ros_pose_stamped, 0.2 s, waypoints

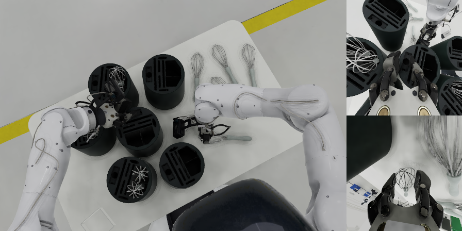R 325 -153 40, -34 9 -93, 84 -41 -35, 49. L 493 63 236, 0 -79 -61, -97 -16 21, 21. Camera 225 34 1227, 19 -9 -98, -42 -91 0
right_pose: {position: {x: 0.3248, y: -0.1527, z: 0.0401}, orientation: {x: -0.832, y: -0.525, z: 0.125, w: 0.131}}
right_gripper: {position: 0.0488}
left_pose: {position: {x: 0.4934, y: 0.0630, z: 0.2359}, orientation: {x: 0.712, y: -0.545, z: 0.270, w: 0.351}}
left_gripper: {position: 0.0209}

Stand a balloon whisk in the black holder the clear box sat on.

right_pose: {position: {x: 0.3361, y: -0.1481, z: 0.0828}, orientation: {x: -0.833, y: -0.524, z: 0.122, w: 0.130}}
right_gripper: {position: 0.0058}
left_pose: {position: {x: 0.4921, y: 0.0637, z: 0.2331}, orientation: {x: 0.715, y: -0.543, z: 0.270, w: 0.348}}
left_gripper: {position: 0.0215}
